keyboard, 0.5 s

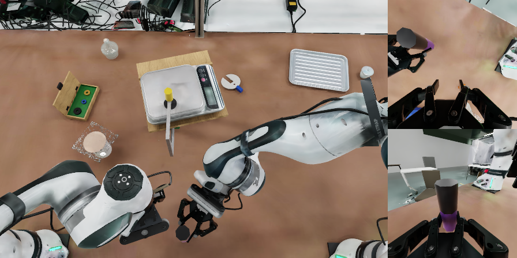R -39 936 61, -57 41 -71, -78 -1 62, 41. L -163 840 134, -9 100 4, -94 -7 -34, 60. Camera 1023, -1 91 42, 100 1 0

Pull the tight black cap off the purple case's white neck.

R> a3 f25 s1 x41 L> d47 r6 s35 k1 e6 l2 x1
